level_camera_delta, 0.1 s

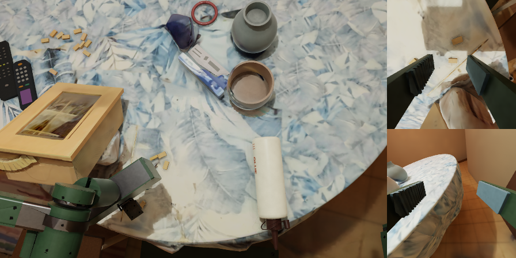R 373 664 -14, 11 37 92, 93 29 -23, 86. L -193 678 -4, 0 100 0, -83 0 -55, 50. Camera 731, -9 98 19, 100 9 0

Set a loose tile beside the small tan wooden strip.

R500502499 L498500504499502500499
